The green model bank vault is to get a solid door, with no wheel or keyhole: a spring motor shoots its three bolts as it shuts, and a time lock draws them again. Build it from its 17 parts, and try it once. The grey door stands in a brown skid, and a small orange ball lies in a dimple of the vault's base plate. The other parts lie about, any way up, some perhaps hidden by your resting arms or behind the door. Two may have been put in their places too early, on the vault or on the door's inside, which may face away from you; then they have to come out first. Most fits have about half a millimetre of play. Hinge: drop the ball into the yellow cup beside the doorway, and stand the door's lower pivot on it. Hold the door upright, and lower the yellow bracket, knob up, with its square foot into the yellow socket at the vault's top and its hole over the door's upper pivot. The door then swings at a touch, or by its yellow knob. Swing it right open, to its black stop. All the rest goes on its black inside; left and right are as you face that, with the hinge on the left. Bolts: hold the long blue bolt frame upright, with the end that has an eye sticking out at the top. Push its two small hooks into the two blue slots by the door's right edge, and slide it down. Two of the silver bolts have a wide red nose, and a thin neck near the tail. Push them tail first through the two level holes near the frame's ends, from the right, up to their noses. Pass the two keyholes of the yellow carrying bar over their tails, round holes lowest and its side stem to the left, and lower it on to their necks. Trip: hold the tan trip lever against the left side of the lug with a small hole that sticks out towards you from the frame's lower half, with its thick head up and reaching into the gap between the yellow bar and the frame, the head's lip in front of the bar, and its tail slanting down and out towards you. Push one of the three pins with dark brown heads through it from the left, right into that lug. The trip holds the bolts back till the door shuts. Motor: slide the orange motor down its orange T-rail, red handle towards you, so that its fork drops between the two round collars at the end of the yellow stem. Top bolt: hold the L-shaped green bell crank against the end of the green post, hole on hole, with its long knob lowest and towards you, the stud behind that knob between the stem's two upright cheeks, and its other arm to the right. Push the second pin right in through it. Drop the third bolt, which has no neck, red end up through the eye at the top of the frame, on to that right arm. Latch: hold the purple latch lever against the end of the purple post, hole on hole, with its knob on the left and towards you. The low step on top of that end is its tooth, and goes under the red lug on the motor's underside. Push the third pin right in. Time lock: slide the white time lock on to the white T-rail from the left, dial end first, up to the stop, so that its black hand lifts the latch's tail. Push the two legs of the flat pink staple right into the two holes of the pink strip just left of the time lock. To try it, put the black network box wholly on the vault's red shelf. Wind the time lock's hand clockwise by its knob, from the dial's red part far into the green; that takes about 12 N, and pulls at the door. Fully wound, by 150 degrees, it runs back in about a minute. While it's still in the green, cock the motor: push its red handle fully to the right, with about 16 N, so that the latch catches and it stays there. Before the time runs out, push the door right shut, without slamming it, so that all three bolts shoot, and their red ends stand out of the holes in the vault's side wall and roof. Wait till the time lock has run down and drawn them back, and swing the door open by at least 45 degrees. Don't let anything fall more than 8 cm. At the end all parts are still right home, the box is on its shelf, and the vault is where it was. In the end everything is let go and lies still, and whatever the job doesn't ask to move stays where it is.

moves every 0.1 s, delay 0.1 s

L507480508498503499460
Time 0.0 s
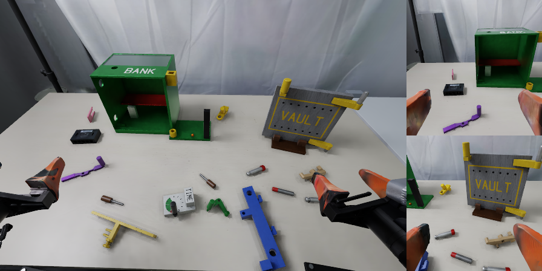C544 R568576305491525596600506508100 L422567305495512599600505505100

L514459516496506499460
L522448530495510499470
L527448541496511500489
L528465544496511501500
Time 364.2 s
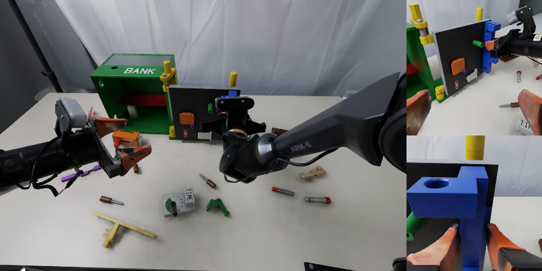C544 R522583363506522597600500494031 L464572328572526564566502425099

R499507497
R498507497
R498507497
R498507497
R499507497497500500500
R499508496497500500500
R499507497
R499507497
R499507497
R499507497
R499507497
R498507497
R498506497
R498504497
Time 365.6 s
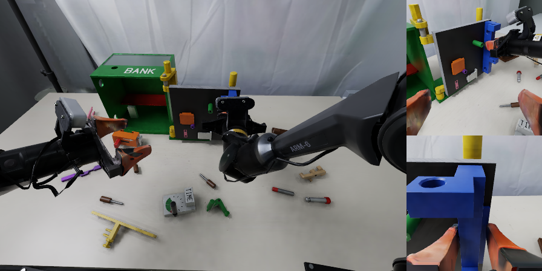C544 R522584363507523597600501493031 L464572328572526564566502425099

R498503498
R497503498
R498503498
R498503498
R498503498
R497503498
R497503498
R497503498
R497503498
R498502498
R498502498
R499501499
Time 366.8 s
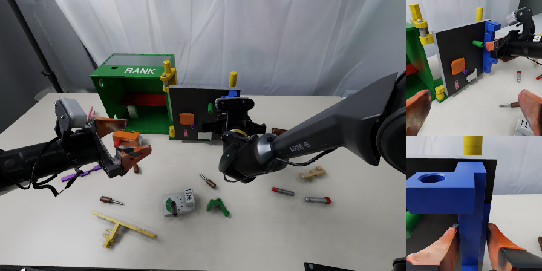C544 R522584363506524597600501493031 L464572328572526564566502425099

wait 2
R498499490
R497497481
R497494469498496499540
R500489461497493497540
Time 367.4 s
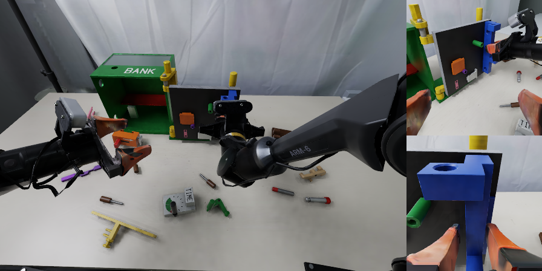C544 R520585359505526597600500495038 L464572328572526564566502425099

R503490472498495497540
R505497487495492494536
R507503498492488491523
R509507500490485487509
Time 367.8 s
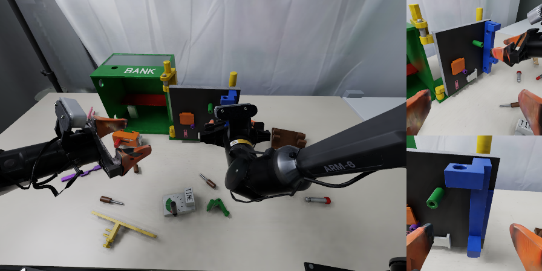C544 R520583351498530596600496503094 L464572328572526564566502425099

R509508501491483485500
R510509500491482484500
R511510498491482484500
R514511496491483483500
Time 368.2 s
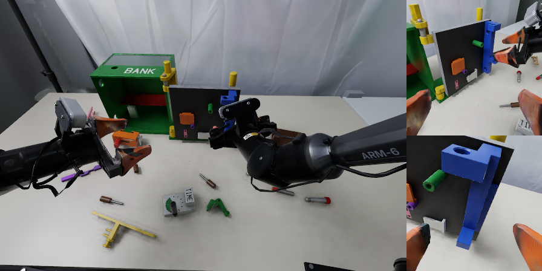C544 R523586352485543589595481525099 L464572328572526564566502425099

R515512495491483483500
R518513493491484482500
R520514491491484482500
R522515488491484482500
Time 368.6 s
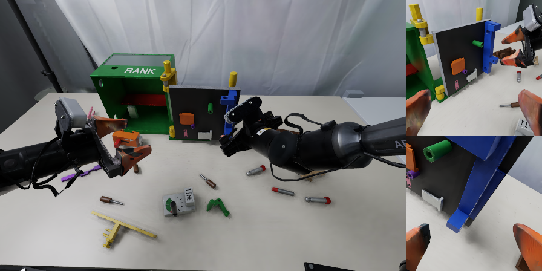C544 R528589351479554582586470542099 L464572328572526564566502425099

R524515486490484482500
R527515484490484482500
R529516483490484482500
R531517481489485483500
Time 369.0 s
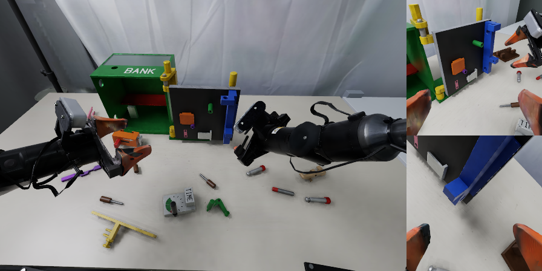C544 R536595347477568570567459562099 L464572328572526564566502425099

R533517479488486483500
R535517476487486483500
R537517474487486483500
R538516472486487483500
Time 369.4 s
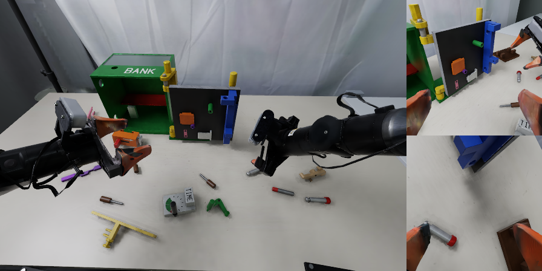C544 R547600341480581556549458577099 L464572328572526564566502425099

R539514471486488484500
R529510478489492489500
R529508478489492490500
R531508476488492489500
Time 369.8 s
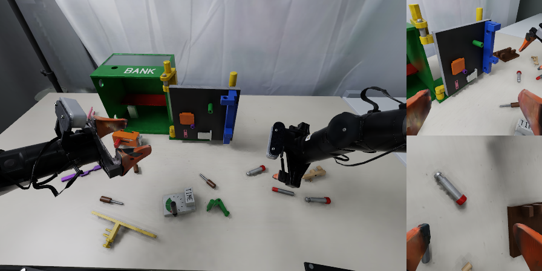C544 R557604333487590542533464587099 L464572328572526564566502425099

R528506479490493490500
R530504478489493490500
R533503477488493490500
R529502479489494491500
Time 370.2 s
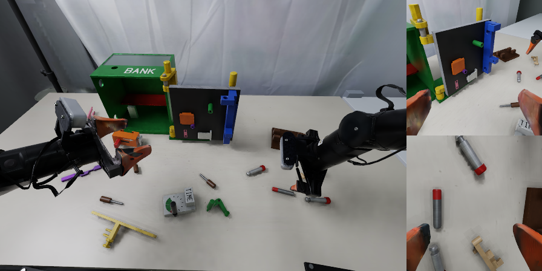C544 R565606327493595530524472593099 L464572328572526564566502425099

R530501477488494491500
R530500477488495492500
R529499478488496493500
R521498484492497495500
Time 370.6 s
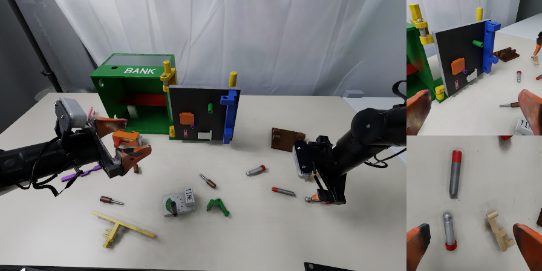C544 R575607319501599516514484598099 L464572328572526564566502425099

R518498486493498496500
R517498488493499496500
R516498488493499496500
R514498490493499497500
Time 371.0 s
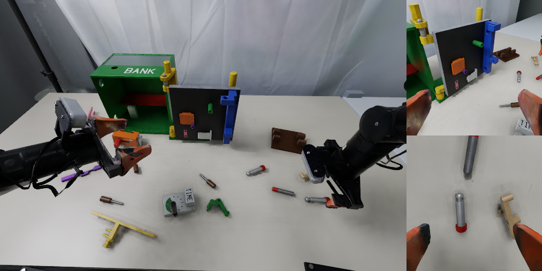C544 R580606316504600509511491599099 L464572328572526564566502425099

R512499490494500497500
R511500491494500498500
R510500491494500498500
R510500491494500498500
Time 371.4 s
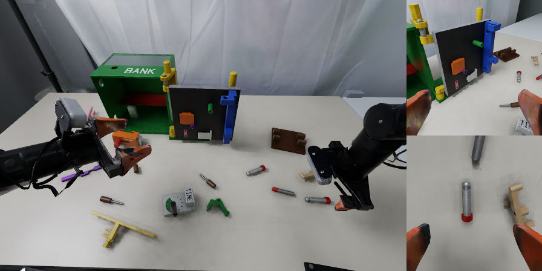C544 R583606314506600504510496599099 L464572328572526564566502425099

R510500492495500498500
R508501493496500498500
R505501495
R503501496
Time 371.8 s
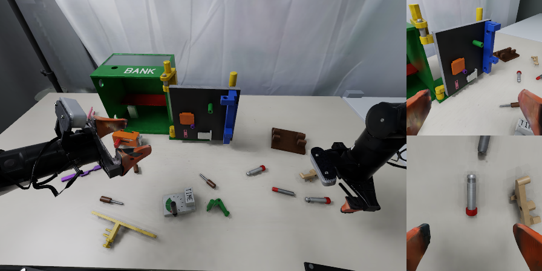C544 R585606313508600501509498600099 L464572328572526564566502425099

R503500497
R502500497
R502501497
R502501497
R502501497
R502500497
R502500497
R502500497
R502501497
R502501497
R503510497499501500460
R503519498499500501460
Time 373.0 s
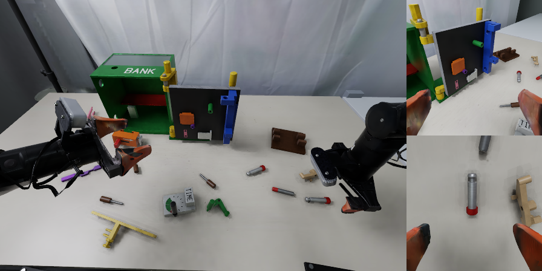C544 R585606312508600500509499600085 L464572328572526564566502425099

R503517497499500500460
R503518497499500500467
R503518496499501500480
R503519496499501500493
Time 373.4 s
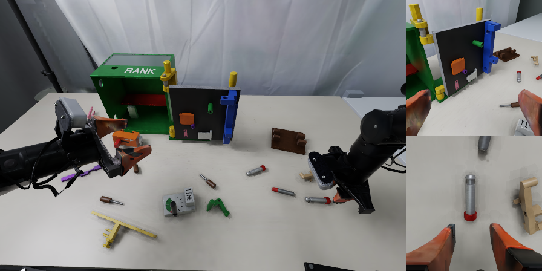C544 R585611313508600500508499600038 L464572328572526564566502425099

R503514496
R502512496
R502511496
R502512495498501501500
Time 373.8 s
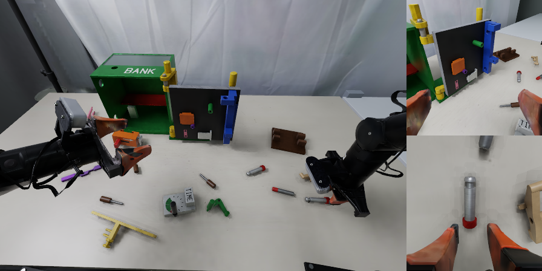C544 R585615313507600501508499600034 L464572328572526564566502425099

R502512495
R502511495
R502511495
R502509495
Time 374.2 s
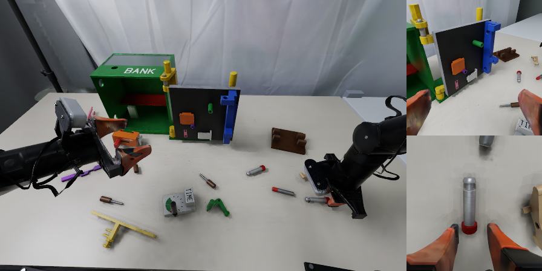C544 R586618313507600500508499600034 L464572328572526564566502425099

R501506494
R501504494
R501503494
R501503494
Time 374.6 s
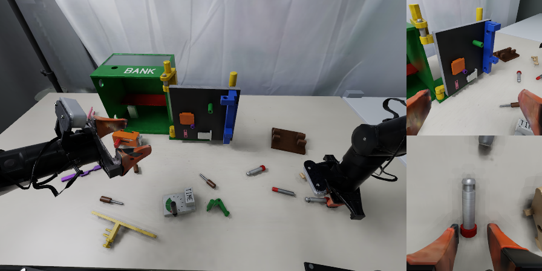C544 R586619313507600500508499600034 L464572328572526564566502425099

R501503494
R501503494
R501503494
R501503494
R501503495
R501502497
hold
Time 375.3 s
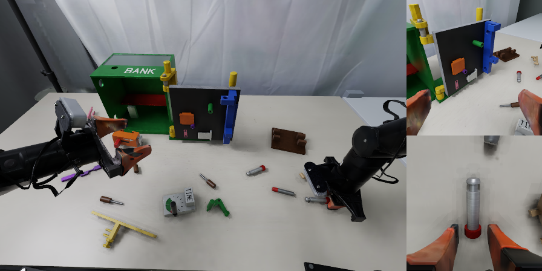C544 R586619312507600499509500600034 L464572328572526564566502425099

hold
R500500499500499500466
R500500499500499500466
R500500500500499500480
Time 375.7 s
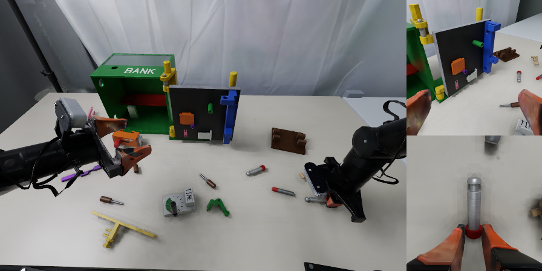C544 R586620312507600499509500600017 L464572328572526564566502425099

R500500500500500500483
R500500500500500500483
R500500500500500500483
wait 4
R496482503502499500490
R493464507504499500490
R480455521510499500490
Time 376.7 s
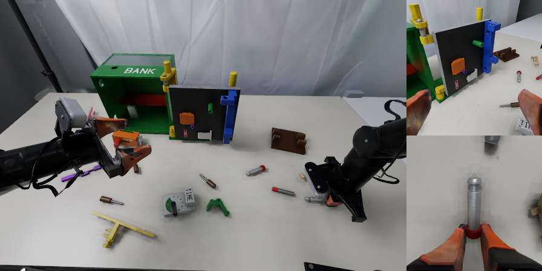C544 R586616312507600501509499600017 L464572328572526564566502425099

R468454535516499501490
R460456544521499501490
R458457547522500502490
R457456548523500502490
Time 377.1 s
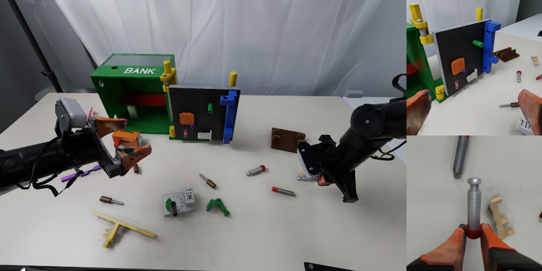C544 R575603323507598518506482598017 L464572328572526564566502425099

R458455549524500502490
R458454550525500502490
R458453550525500502490
R457452550525499503490
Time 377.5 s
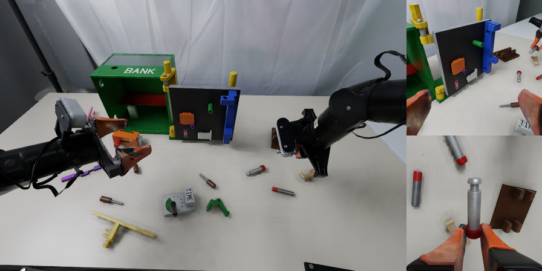C544 R562592338506591540506459591017 L464572328572526564566502425099

R457452549525499503490
R458455547524499503490
R460457545522499503490
R468467535517499502490
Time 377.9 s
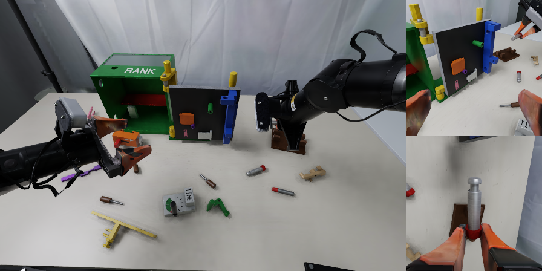C544 R550579353505579562505438578017 L464572328572526564566502425099

R476477524512499502490
R482485516507500502490
R485488512505500502490
R488488510505499502490
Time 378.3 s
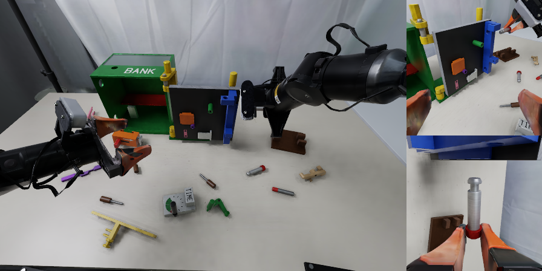C544 R545576359505573568505432573017 L464572328572526564566502425099

R489490508504499502490
R488492508503499502490
R487493509503499502490
R488493508503499502490
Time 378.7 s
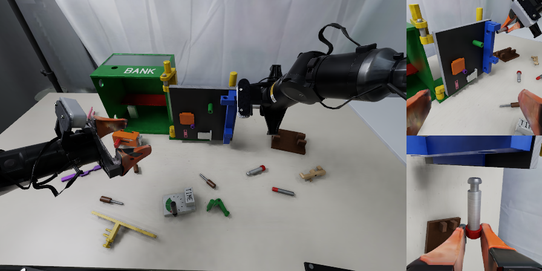C544 R543576360505573568505431573017 L464572328572526564566502425099

R490492506503499502490
R492491505503499502490
R492490504503499502490
R492490504503499502490
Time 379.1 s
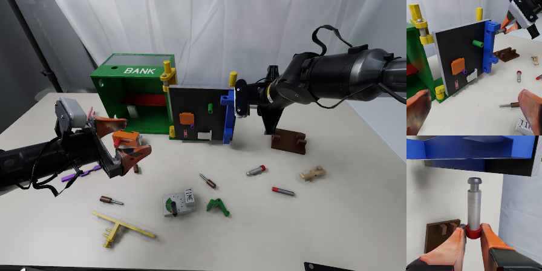C544 R542577361505573569505431572017 L464572328572526564566502425099

R493490504503499502490
R493490504503499502490
R493490504503499501490
R493490504503499501490
R493491504503500502490
R494491503503500502490
R494491503503500502490
R494491503503499501490
